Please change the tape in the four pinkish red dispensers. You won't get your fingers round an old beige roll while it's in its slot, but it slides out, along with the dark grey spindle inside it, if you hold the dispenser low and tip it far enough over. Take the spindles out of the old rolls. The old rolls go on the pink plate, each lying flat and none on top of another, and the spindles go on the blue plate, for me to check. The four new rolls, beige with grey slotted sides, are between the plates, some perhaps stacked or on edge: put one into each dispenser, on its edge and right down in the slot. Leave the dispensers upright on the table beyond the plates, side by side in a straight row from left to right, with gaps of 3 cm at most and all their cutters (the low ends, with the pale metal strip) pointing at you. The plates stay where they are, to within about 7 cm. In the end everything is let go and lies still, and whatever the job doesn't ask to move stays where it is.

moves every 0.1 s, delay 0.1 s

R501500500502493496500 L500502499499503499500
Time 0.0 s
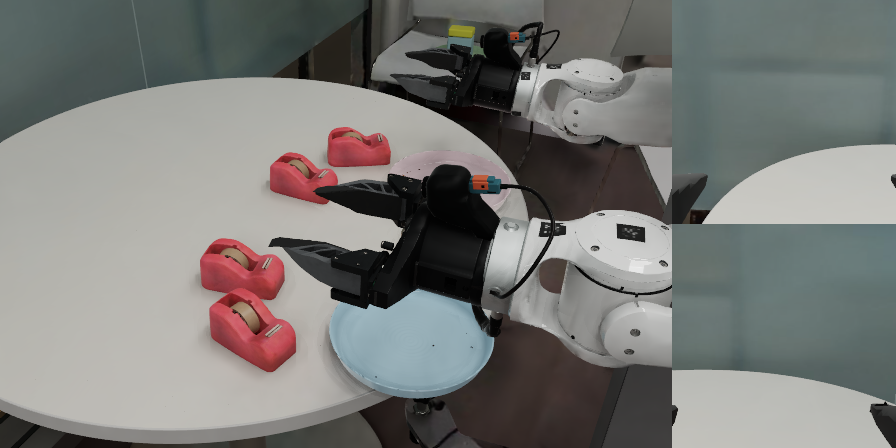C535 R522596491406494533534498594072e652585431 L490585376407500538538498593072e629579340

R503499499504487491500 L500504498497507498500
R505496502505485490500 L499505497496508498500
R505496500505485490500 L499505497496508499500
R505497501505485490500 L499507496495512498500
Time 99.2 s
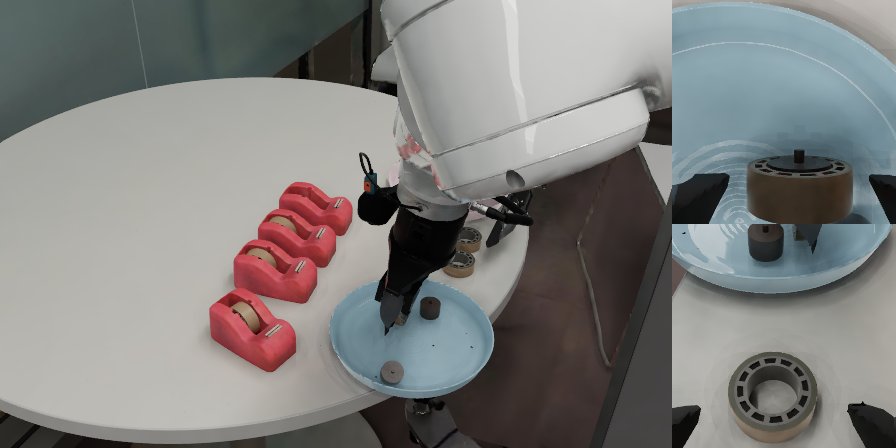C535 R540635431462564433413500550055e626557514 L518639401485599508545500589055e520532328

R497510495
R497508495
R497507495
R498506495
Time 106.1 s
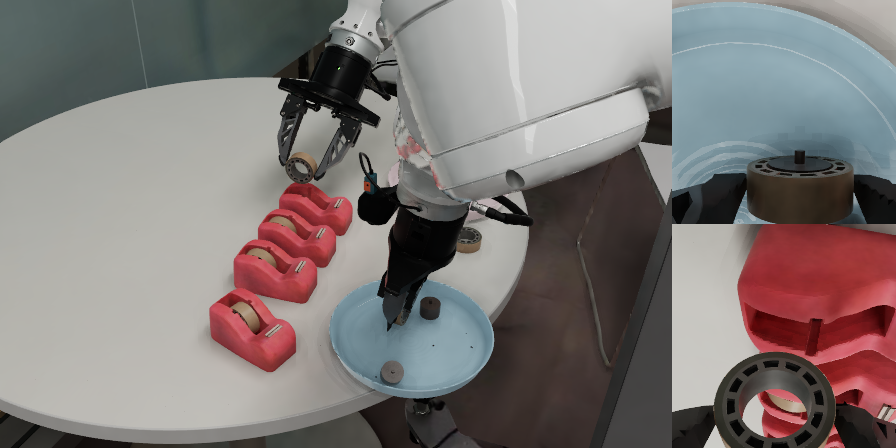C535 R486622456459574447590526466041e591581489 L518639401485599508545500589039e520532328

L500500500500500500462
L500500500500500500462
L498495510
L496490519
L494491522503502505490
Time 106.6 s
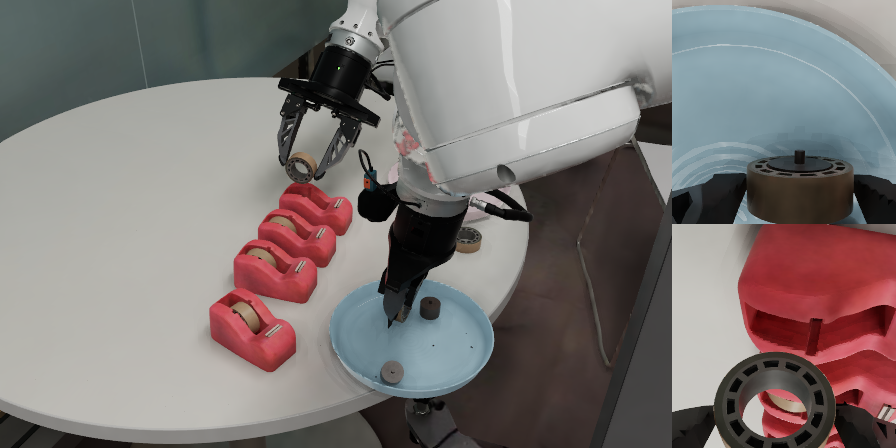C535 R486622456459574447590526466041e591581489 L518637405485599508545500589039e520532329

L493496519505503508490
L500500510507505511490
L502500503509507514490
L507502497509507513490
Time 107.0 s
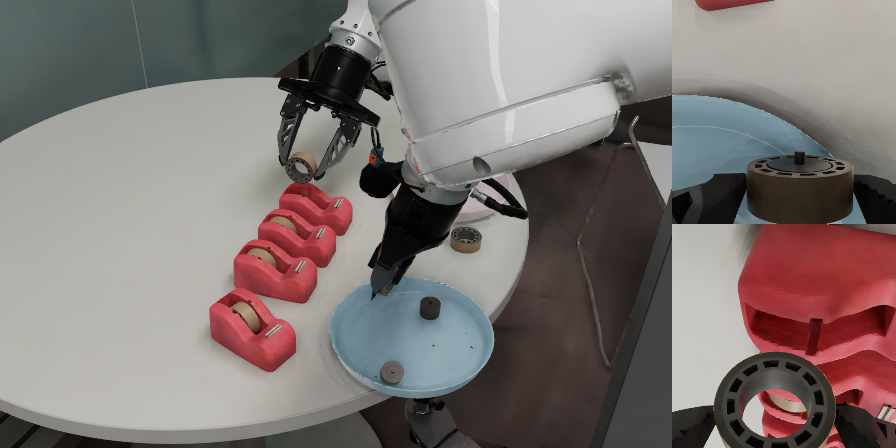C535 R486622456459574447590526466041e591581489 L514635411468593520552499586039e520534330

L505502498509507513490e510513481
L506502498509507513490e511514482
L505502498510506513490
L506494499507505510490
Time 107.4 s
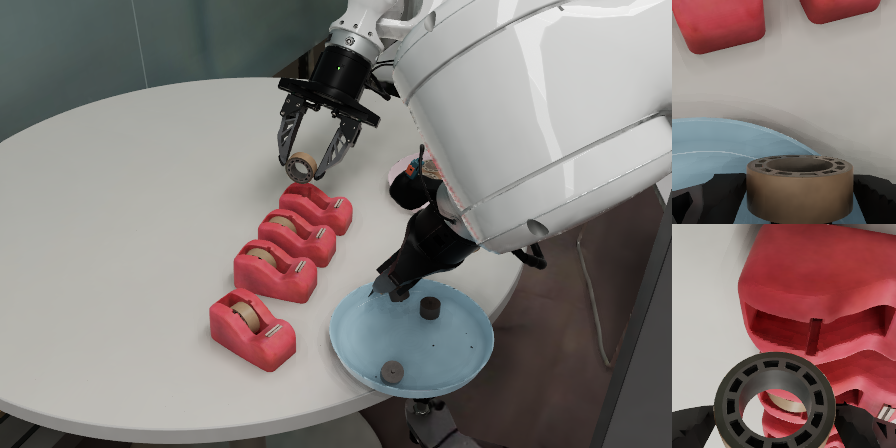C535 R486622456459574447590526466041e591581489 L514634412452579538561499579039e523537324

L506486500504503507490
L508480513504505504490
L511479521503507501490
L513486529504510501490
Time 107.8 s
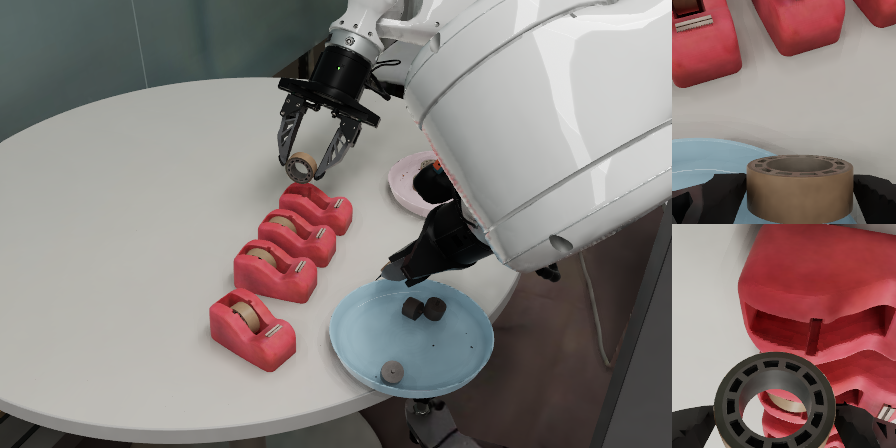C535 R486622456459574447590526466041e591581489 L517628415450574545566499575039e523538323

L515495533504512500490e496508510
L515501532504512500490e497511511
L515500533505512501490
L515501532504512502490
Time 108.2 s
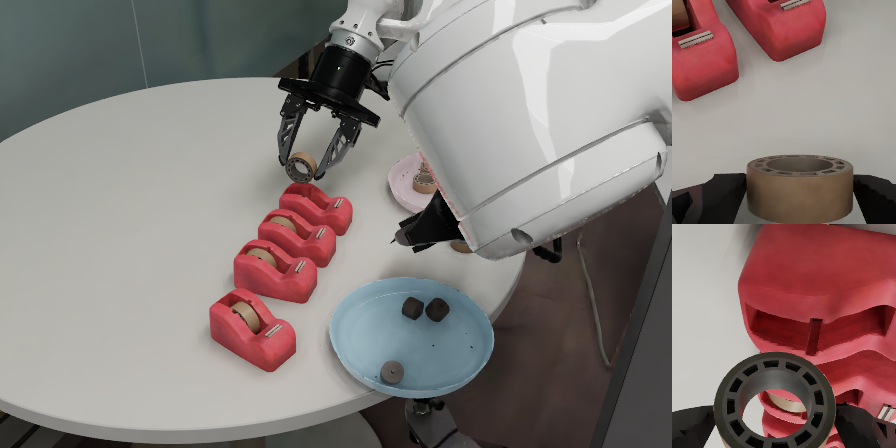C535 R486622456459574447590526466041e591581489 L524627429459570559579495561039e521539328

L515501532504512502490
L515501532505512501490
L515500531505511501490e499512513
R500502500 L514500531505511502490e500514513
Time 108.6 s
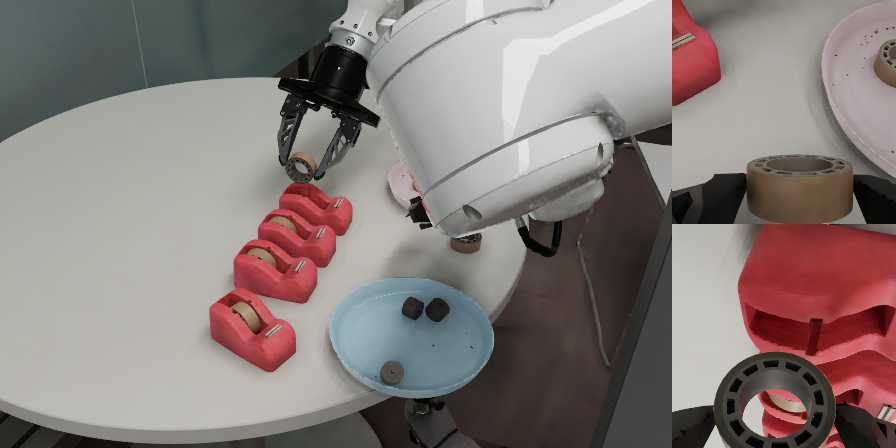C535 R486622456459574447590526466041e591581489 L531627442469565570589494546039e519542336

R500504500 L515501532505511502490
R499506500 L514501532505511503490
R499507500 L514501532506511503490
R500508499 L514501532506511502490
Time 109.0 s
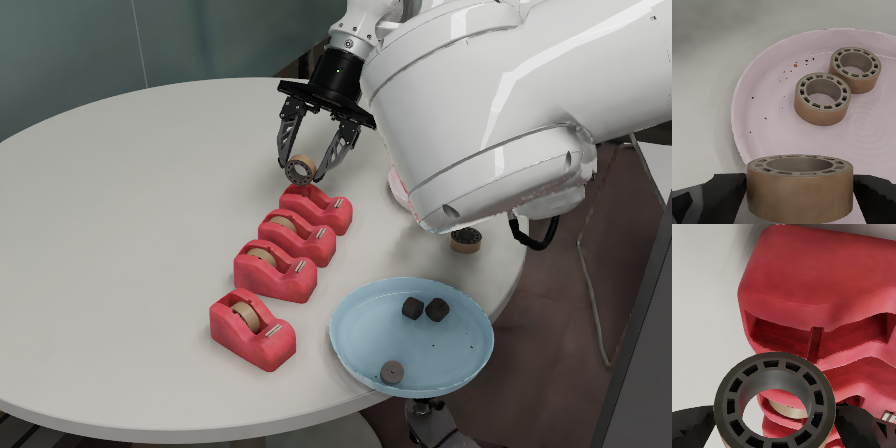C535 R485623456459574447590526466041e591581489 L537627456479557579595494529039e519547343

R500509499 L514501532506511502490
R501510499 L514500532506510503490e504516517
R501509500 L514501532506510504490e505517516
R501508500 L514501532507510503490
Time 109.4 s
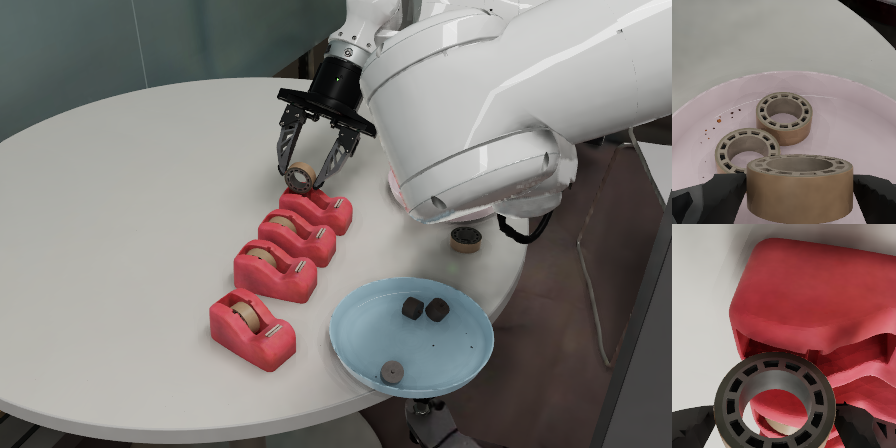C535 R485626456459574447590526466041e591582488 L544627469491549586599496512039e519551351

R500507499 L513500530507509503490
R500505499 L507501518504505502490
R501504500 L505507513503504501490
R501505500 L505512514503504501490
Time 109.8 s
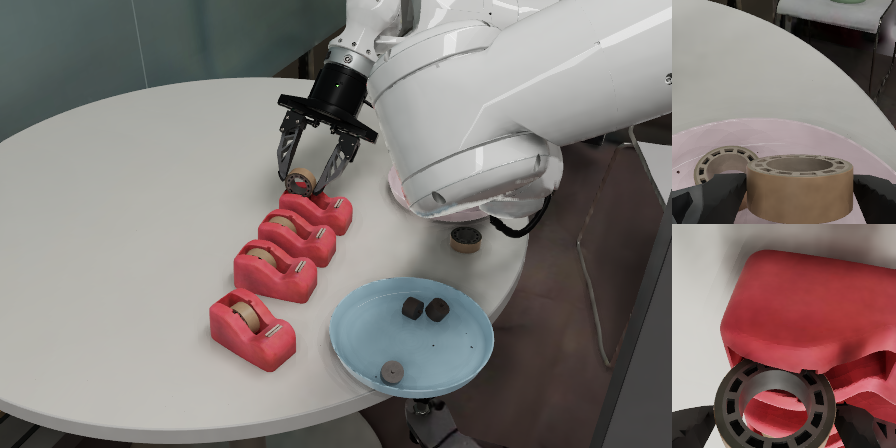C535 R485628456459574447590526466041e591582487 L548627478498543590600499503039e521555358

R501505500e501504495 L506513512502503501490
R500504500 L503509507
R500502499 L501509502
R501502500 L501509500
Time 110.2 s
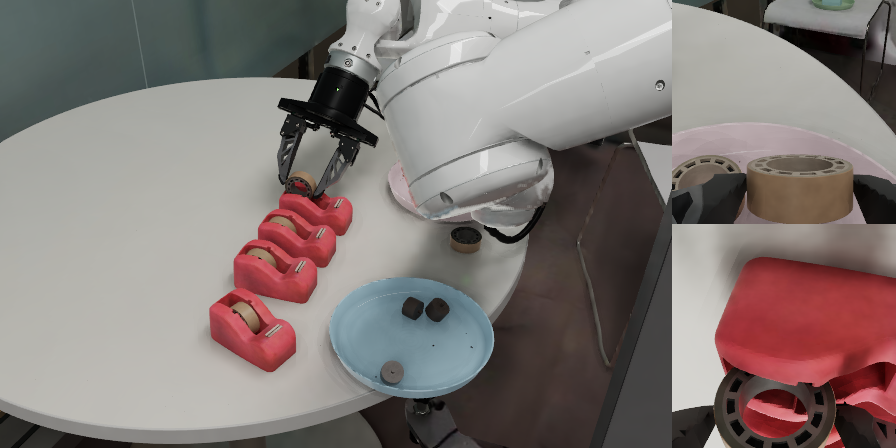C535 R485629456459575447590526466041e591583486 L550631482501540591600500499039e522558362

R501502500 L501510500
R500502500 L501508500e505509498
R500502500 L501508500e505508497
R500502500 L499508500
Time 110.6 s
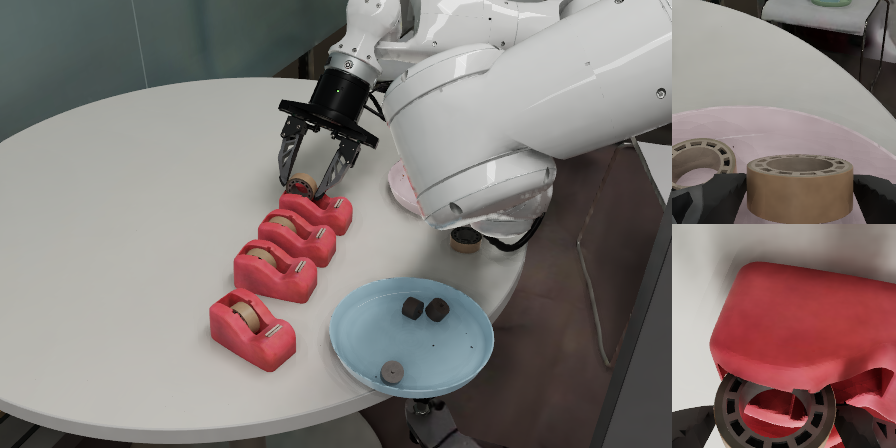C535 R486630456459575447590525466041e591583486 L550635482501541591600500499039e524561362

R500502500 L498507500
R500502500 L501504501
L501502500
hold
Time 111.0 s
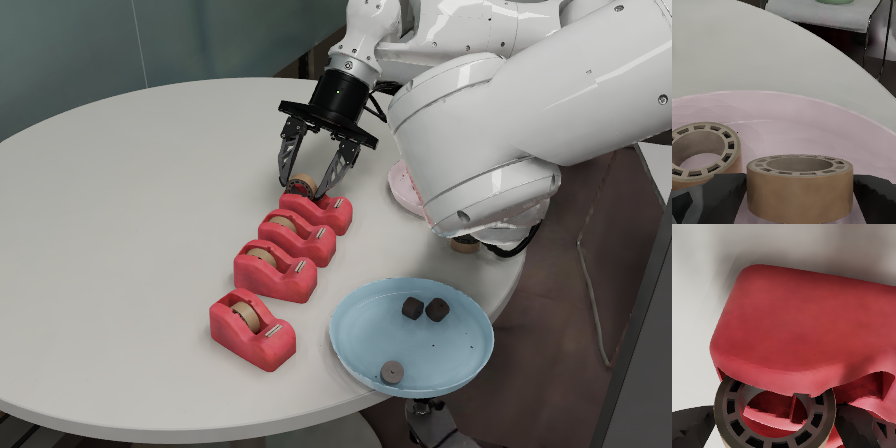C535 R486630456459575447590525466041e591583486 L550637482501541591600500499039e525562362

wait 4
R500500500500500500514 L500500500500501500514
R500500500500500500507 L500500500500501500509
L499500500500500501507
hold
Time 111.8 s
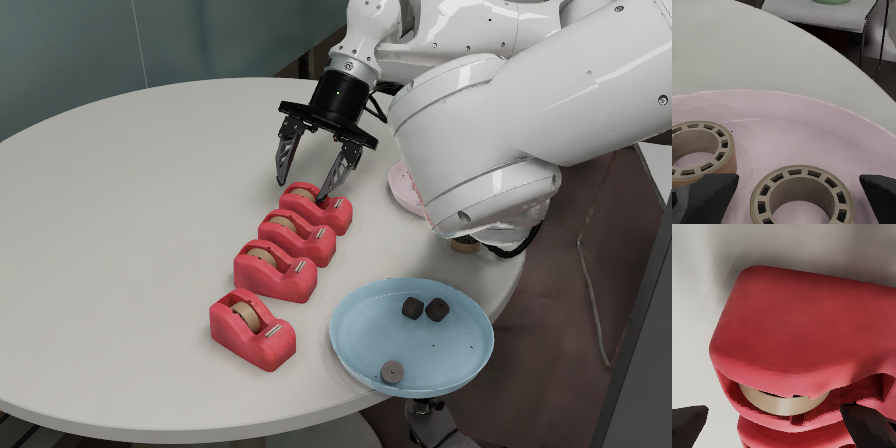C535 R486630456459574447590526466048e591583486 L550637482501541591600500499047e524562362

hold
hold
R500489502 L500487494
R499478505 L500474488
R500465507 L495469481500498500500
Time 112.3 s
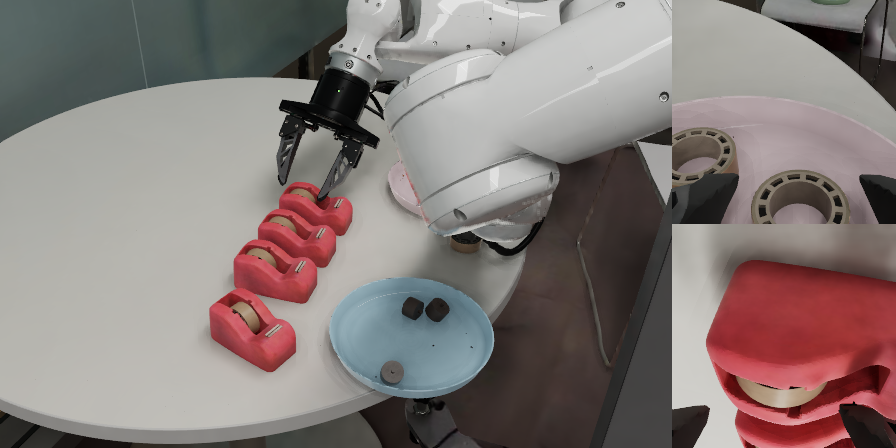C535 R486627457459575447591525466048e591582487 L550632479501541591600501498047e523559358

R502460506 L493469477500497499500
R501475503510482514500 L488482473500495499500
R499491501520464526500 L483494472499493500500e503498468
R501500501523460528500 L482501471498492500500e505501468
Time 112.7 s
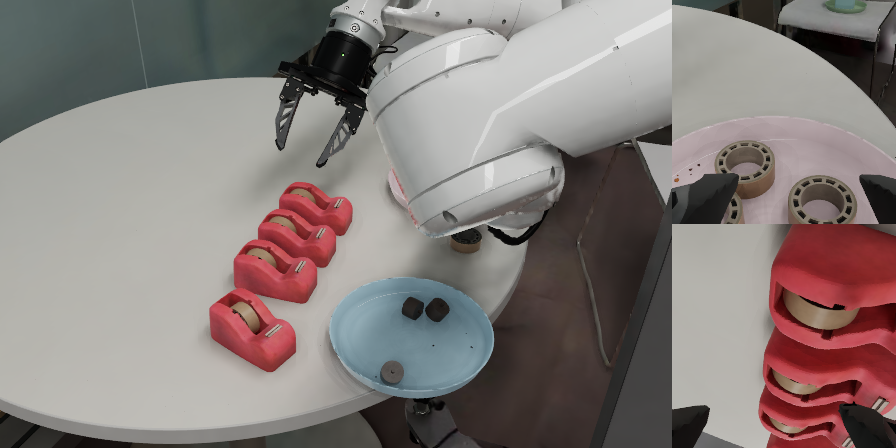C535 R486617458459574447589546495048e591579491 L545625469495542591600501505047e521553347

R500499501523460528500 L482500472499492499500
R501499502523461528500 L482500472499492499500
R501499501523460528500 L481501471499492500500
R501499501523460528500 L482500472499492500500
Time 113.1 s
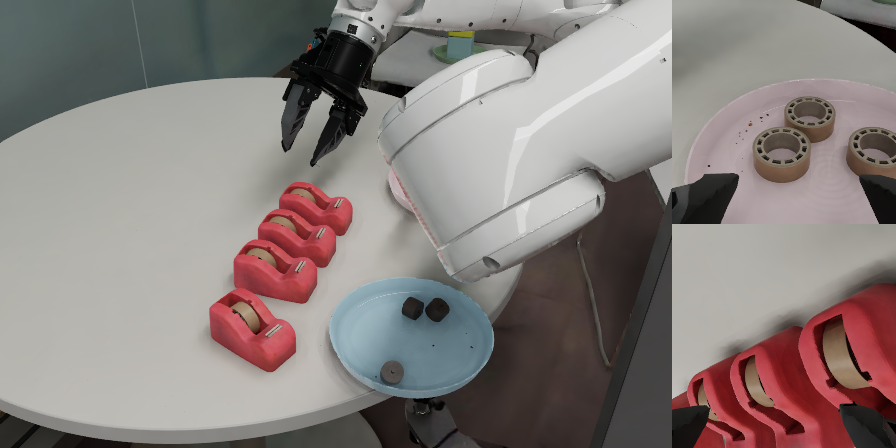C535 R486617458458574448545567559048e592575497 L537625457484543589598500517047e523552336

R500499500522460528500 L481501471498492500500
R501499500522460527500e497451540 L481500472499492500500e511497472
R504501503527453531500e494443540 L481500472499492500500e513498472
R508504502531445535500e493444534 L482501471499492499500
